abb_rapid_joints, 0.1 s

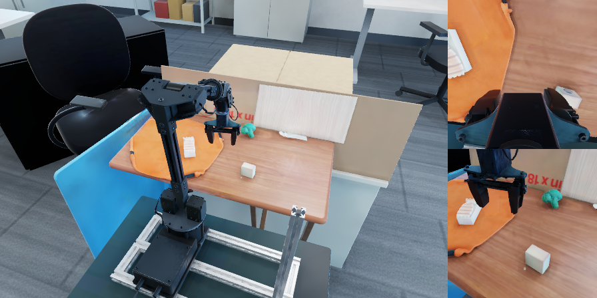R joints 1 -6 31 0 63 -11, 257 9 95, 3 -1 -100, 21 -98 2, 51. Camera -369 -241 614, 72 28 -64, 37 -93 0
MoveAbsJ [1.4,-6.4,30.8,-0.1,62.8,-10.8], vmax, fine, tool0;
g_MoveTo 51.0;

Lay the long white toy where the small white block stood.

MoveAbsJ [7.5,-3.9,28.9,-0.2,62.3,-8.4], vmax, fine, tool0;
g_MoveTo 51.5;
